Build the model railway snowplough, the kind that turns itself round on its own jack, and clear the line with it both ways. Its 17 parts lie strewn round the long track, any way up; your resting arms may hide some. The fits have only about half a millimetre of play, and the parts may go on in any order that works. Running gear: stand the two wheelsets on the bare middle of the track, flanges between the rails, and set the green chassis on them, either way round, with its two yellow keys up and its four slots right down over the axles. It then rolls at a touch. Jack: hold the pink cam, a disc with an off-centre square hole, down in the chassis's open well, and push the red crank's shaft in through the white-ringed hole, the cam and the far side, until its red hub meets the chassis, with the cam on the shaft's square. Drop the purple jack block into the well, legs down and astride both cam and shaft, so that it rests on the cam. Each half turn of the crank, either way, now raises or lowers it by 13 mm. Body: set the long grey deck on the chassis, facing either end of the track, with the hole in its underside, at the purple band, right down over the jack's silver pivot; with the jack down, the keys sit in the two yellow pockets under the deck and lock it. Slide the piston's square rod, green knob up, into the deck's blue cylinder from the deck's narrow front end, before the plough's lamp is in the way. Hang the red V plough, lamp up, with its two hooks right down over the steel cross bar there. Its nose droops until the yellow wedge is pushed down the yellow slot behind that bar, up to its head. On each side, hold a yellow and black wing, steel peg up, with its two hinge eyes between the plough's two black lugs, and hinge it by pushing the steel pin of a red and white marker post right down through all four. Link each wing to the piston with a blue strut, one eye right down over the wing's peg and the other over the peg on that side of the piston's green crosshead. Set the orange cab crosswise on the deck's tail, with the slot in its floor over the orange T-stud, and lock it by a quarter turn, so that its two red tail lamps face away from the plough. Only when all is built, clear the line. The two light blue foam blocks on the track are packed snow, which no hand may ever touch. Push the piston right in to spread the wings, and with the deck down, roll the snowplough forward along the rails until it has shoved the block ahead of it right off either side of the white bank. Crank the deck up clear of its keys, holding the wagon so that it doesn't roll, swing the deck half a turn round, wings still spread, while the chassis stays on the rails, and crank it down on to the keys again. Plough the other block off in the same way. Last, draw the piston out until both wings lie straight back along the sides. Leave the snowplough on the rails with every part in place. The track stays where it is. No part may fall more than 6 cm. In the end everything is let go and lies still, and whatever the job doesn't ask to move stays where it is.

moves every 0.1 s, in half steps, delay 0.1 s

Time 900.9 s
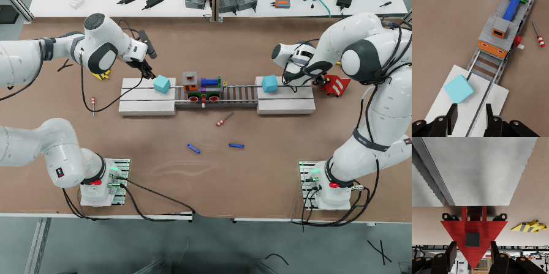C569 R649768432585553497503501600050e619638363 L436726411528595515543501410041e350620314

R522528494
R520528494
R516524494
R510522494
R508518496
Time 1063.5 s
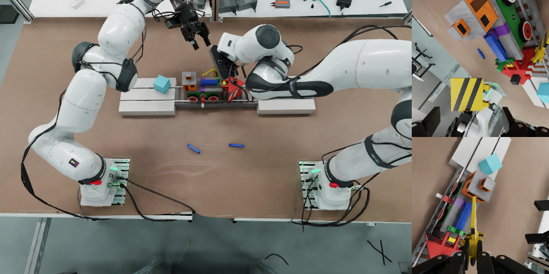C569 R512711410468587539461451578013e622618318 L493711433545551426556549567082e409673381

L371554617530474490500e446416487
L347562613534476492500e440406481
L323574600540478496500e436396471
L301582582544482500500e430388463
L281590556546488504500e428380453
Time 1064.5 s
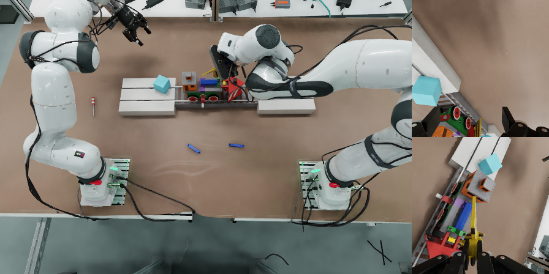C569 R511711410468587539461451578013e622618318 L417744472553580474537506593082e383650376

L277576376548544530500e435386391
L295566358546554532500e443394385
L317556344542562534500e451400380
L340546338540568534500e459408376
L366536337536572534500e469418376
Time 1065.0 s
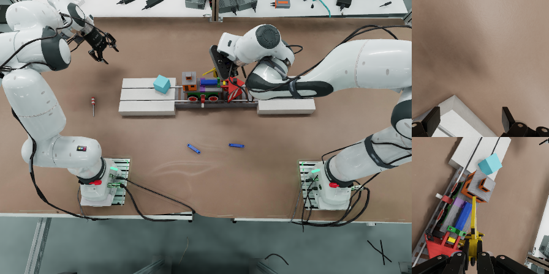C569 R511711410468587539461451578013e622618318 L371760456532594488557491582082e371635364

L388526339532574532500e479426376
L411518345528576530500e487434380
L431510353526576528500e495442384
L451506366522572526500e503450390
L467502380520568524500e509456398
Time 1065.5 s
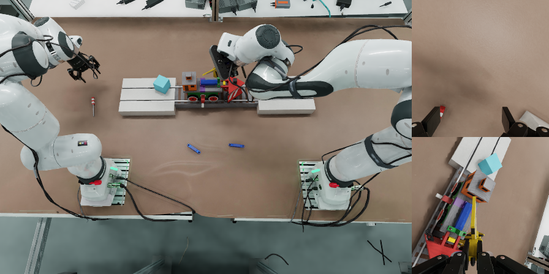C569 R511711410468587539461451578013e622618318 L346768433511599497584492553082e365626348

L483498394516564520500e513464408
L495494410514556518500e515470418
L503490428512548514500e515476430
L508488448510538512500e515480442
L512486466506530508500e512484454
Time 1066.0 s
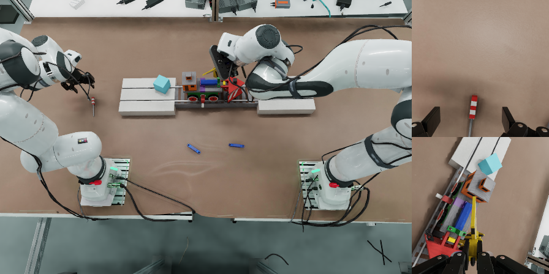C569 R511711410468587539461451578013e622618318 L340770418502600502596498529082e365621338

L514486478504524508500
L514486484504522506500
L514488486504520506500
L514488486504518506500
L514488486504514504500
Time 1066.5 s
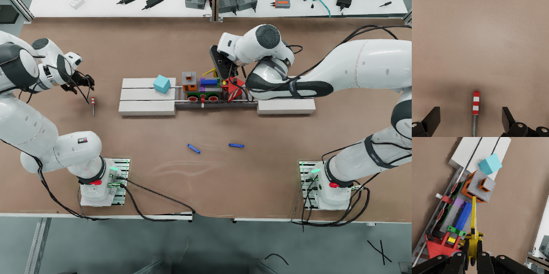C569 R511711410468587539461451578013e622618318 L340770416500600503597499523082e366620336

L510488488504510502500
L504492492
L498496496
hold
L498504504
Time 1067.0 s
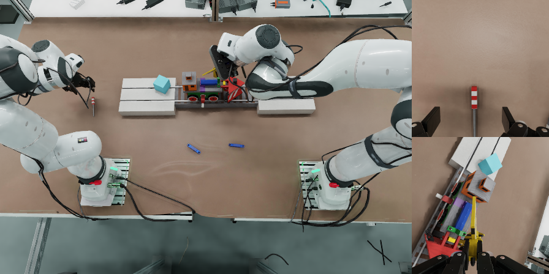C569 R511711410468587539461451578013e622618318 L341768413499600506598500517082e367619332

L500506506
L500506506
L500506506
L500506506
L500506506
L500506506
L500506506
L500506506
L500504506
L500502504
hold
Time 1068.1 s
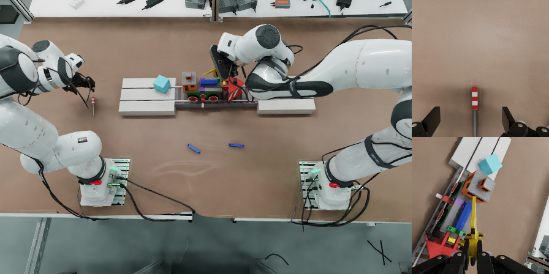C569 R511711410468587539461451578013e622618318 L341768414499600505598500517082e367619333

hold
hold
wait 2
R494510486494508484490 L502516500
R490520472490516468490 L502534500
R484530454487528446490 L502546500
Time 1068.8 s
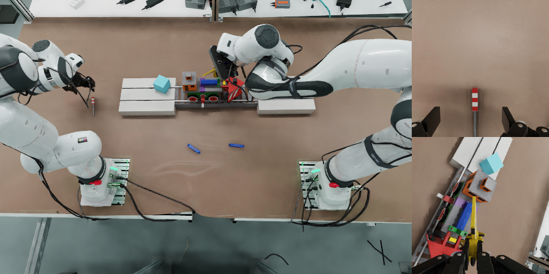C569 R512712409471588538460453579013e621618319 L341769414499600505598500517082e367620334

R476530448487536436490 L502552500
R470538450489538434490 L502540500
R466548460493538434490 L502526500
R466576472497538438490 L502510504
R468600478501536440490 L502500504
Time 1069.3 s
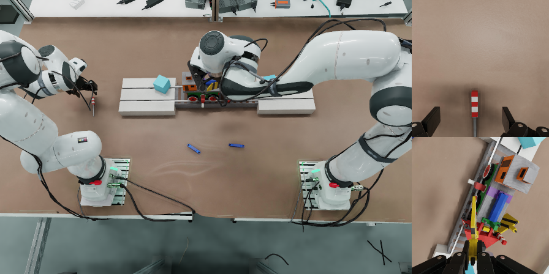C569 R510718395515594530461478590013e608625331 L341776414499600505598501517082e365622340

R472624486504532448490 L502498504
R478636494506528454490 L504498502
R486626506510522464490
R494610516512516470490
R500578528514512480490
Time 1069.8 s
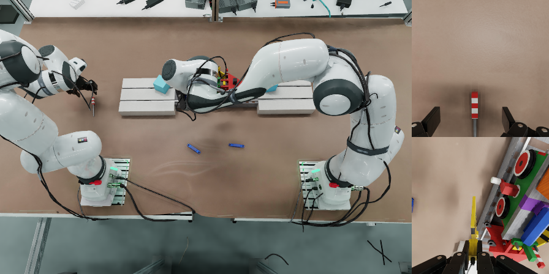C569 R506743388546587520471493595013e585644345 L341776414499600505598501518082e365622340

R506554534514508488490
R508520532516506494490
R508494528516504496490
R504482522516502496490
R502478518516502498490
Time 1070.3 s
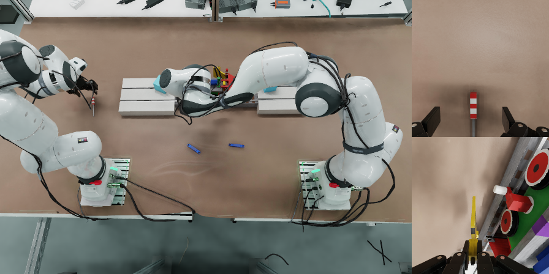C569 R506755390551584518473496596013e579654348 L341776415499600505598500518082e365622340

R504480518516502496490
R506482516516502496490
R506484512514502496490
R506488506510502496490
R506490504506500498490
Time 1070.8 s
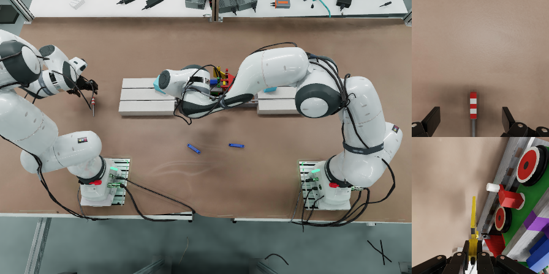C569 R506754392552583522474490596013e578654348 L341776415499600505598500518082e365622340

R506492504
R504494504
R506496502
R504498500
R504500498
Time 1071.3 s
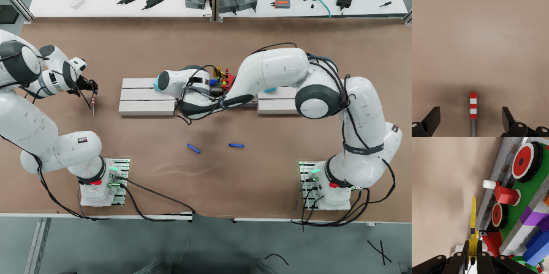C569 R506753392552582524474488596013e578653347 L341776415499600505598500518082e365622340

R504502496
R504502496
R504502496
R502502498
hold
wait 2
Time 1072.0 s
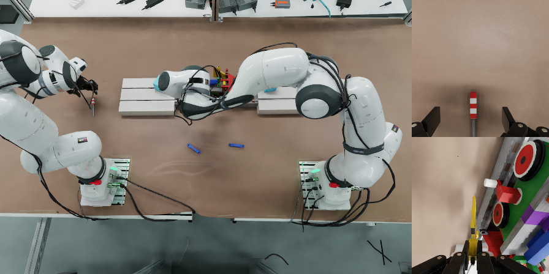C569 R507753392553582524474488596013e578653347 L341776414499600505598500518082e365622340

hold
L498504500500500500460
L500510500500500502460
L500512500500500502460
L500518500500500502475
L500522502498500502490
